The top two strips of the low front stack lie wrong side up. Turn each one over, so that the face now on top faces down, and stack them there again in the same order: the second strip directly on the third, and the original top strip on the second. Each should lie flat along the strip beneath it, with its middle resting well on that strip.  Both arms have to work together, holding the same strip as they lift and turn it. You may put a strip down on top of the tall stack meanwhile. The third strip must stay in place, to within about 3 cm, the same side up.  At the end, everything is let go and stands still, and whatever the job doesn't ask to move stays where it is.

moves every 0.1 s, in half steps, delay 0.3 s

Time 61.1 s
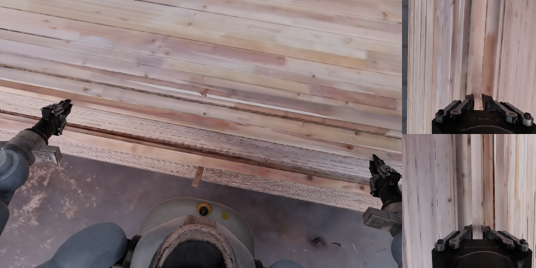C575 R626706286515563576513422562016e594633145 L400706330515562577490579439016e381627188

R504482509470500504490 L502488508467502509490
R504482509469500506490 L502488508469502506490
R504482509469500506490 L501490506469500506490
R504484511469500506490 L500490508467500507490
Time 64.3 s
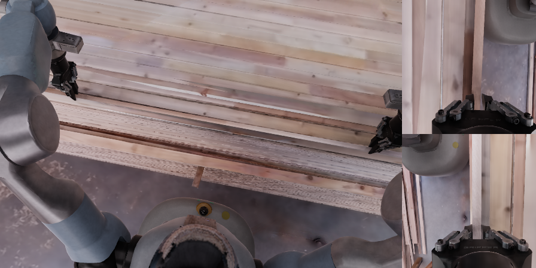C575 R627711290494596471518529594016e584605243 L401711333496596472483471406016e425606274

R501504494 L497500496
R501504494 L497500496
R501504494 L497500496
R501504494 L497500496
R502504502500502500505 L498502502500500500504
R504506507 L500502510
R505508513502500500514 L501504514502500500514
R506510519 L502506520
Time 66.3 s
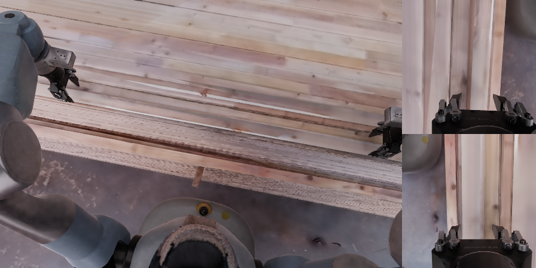C575 R629712295501600500518499598058e580597229 L400712337499600500483500401057e422598259

R492500489528500498500 L513500491529500490500
R493500487528502496500 L511500492529500492500
R493502487528502496505 L513500491529500492505
R491502487528500496505 L511502492529500492505e463506428
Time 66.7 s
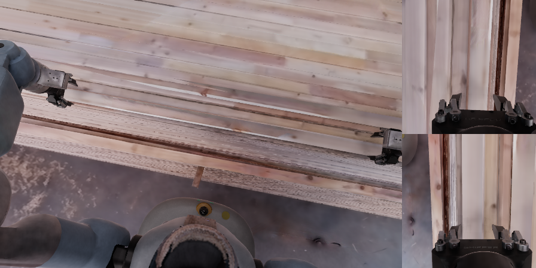C575 R628712294505597522518477596058e580594213 L399711337503598522483522404057e416595243

R493502487528500496505 L511502492529502490505e457512429
R493502487528500498500e514516420 L513500493531502490500
R494504489516502501500e514514446 L511500494517500493500
R493504493 L513502493
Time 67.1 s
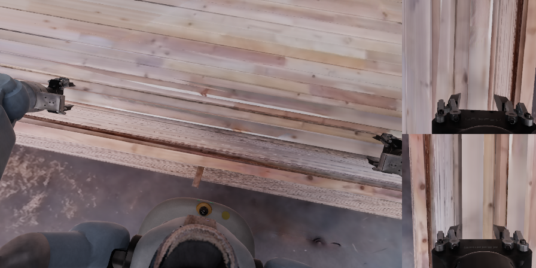C575 R628711293509590543516456588062e579594199 L399711336507590543484543411061e411594230

L511498502
L509498502
L509498502
L509500502
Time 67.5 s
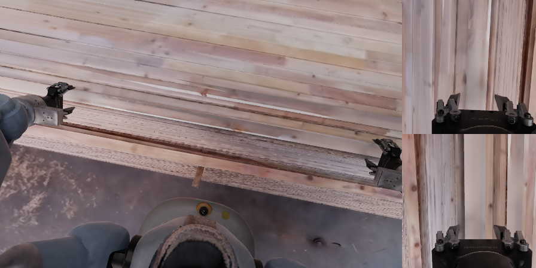C575 R628711292510585551516448584063e581595190 L399711335509585551485552416063e407596223

L509500502
L504500501
hold
hold
hold
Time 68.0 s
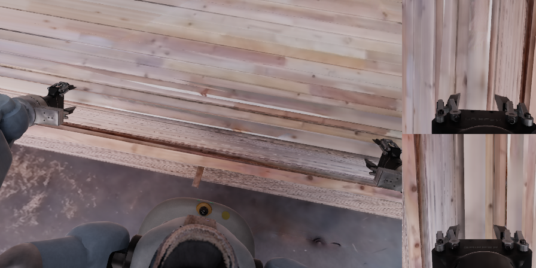C575 R628711292510585552516447583063e581595190 L400711335510585551485552416063e407596223

R500502502500500500495 L500504502500500500495
R501506504500500500495 L501508504500500500495
R501510506500500500493 L501510506500500500493
R500512508500498500495 L501510506500500500495
R499510506 L501510504
R501508506 L501510504
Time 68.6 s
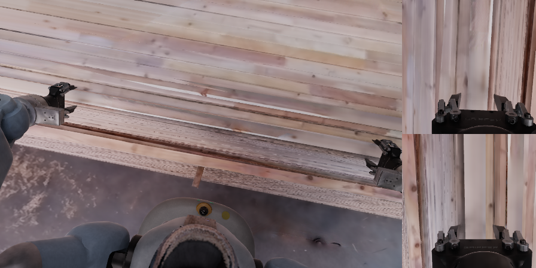C575 R628712292510585552517447583059e581596190 L401712336511585552485553416059e407596224

R504508507 L501510506
R504508507 L501508504
R501506506 L498506502
R501502504 L496504503
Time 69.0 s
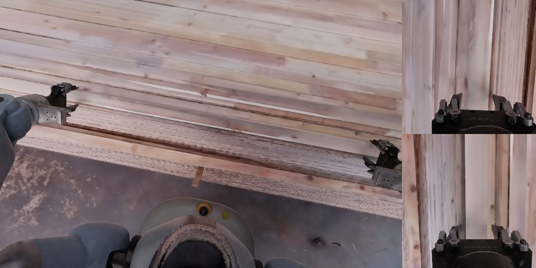C575 R628714293509585552516448584056e583596191 L401714337511585552485553416055e406596225

R501502504
R501502504500500500460 L498500502500500502460
R501500504500500500460 L498500500500500502460
R500500502500500500460 L500502500500500500460
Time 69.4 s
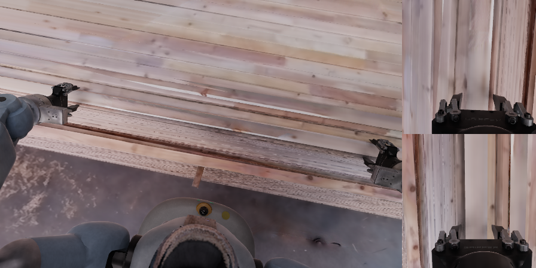C575 R628715294510585552516448584056e583596192 L401714337511585552485553416055e405597226

R500498502500500500462 L500500500500500500462
R500498502500500500462 L500500500500500500462
R500498502500500500462 L500500500500500500462
R500500502
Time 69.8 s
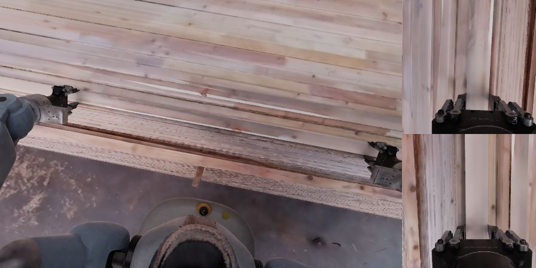C575 R628715294509585551516448584039e584596192 L401715337510585552485553416039e405597226

R500498502
R500498502
hold
R500490500 L500492498
R499482496 L499482494
R497462484 L496464482498500500490
R497448474500500500490 L495450475
R491466457490500500490 L491470457490500502490
R488492439480500502490 L488494441480500504490
